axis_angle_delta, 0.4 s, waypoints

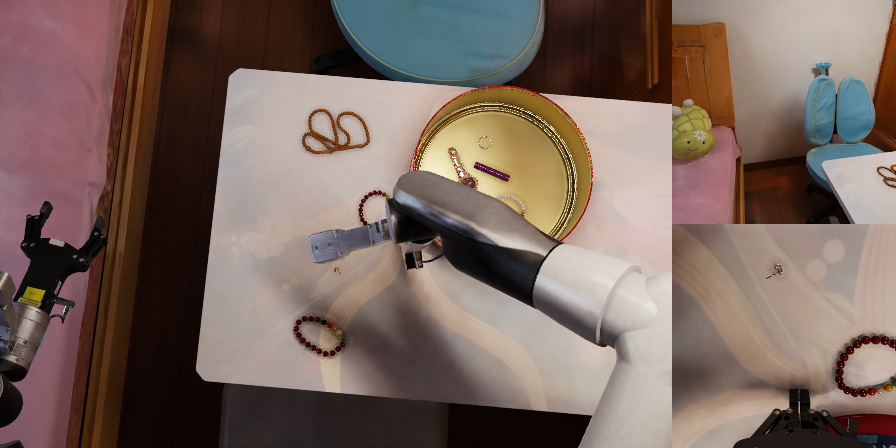R 408 -77 14, 0 0 -100, 96 27 0, 2. L 374 391 181, 94 -17 -28, -17 -99 3, 69. Camera 216 14 1303, 16 2 -99, 10 -100 0

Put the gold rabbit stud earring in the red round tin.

right position: 1.4 -2.1 11.1; rotation: -0.20 0.86 -0.47 0.2; gripper: 0.0
left position: 0.0 0.0 0.0; rotation: -0.60 -0.57 0.56 0.1; gripper: 6.9
